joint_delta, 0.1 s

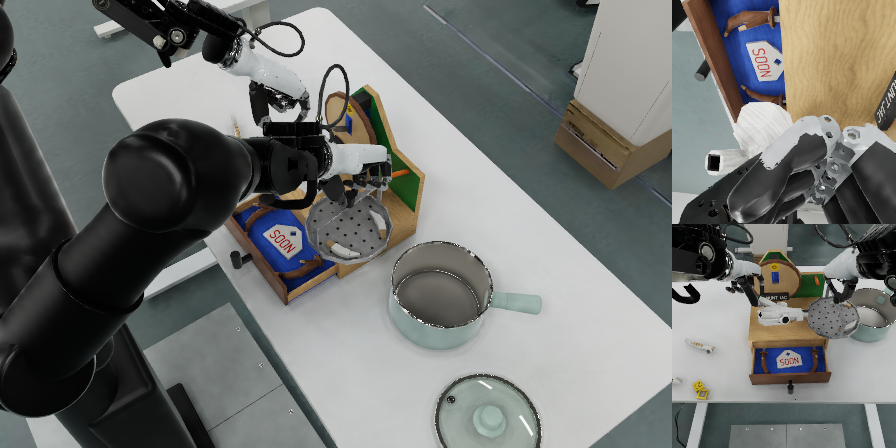R joints 133 -17 -52 96 -45 0 -17, 458 -118 228, -10 23 -97, 92 39 0, 19, tips -66 136 178, -68 171 195, -65 125 143, -84 131 130, -103 137 119. L joints -130 16 50 -90 6 5 21, 452 68 223, -11 -50 -86, 99 -2 -11, 16, tips 38 116 194, 42 167 209, 45 124 154, 66 127 145, 87 134 139. Camera 105 -620 998, 32 50 -81, 84 -55 0

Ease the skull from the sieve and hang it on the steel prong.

R499495498500498499504481t500500500i500499500 L500503502499502501498484
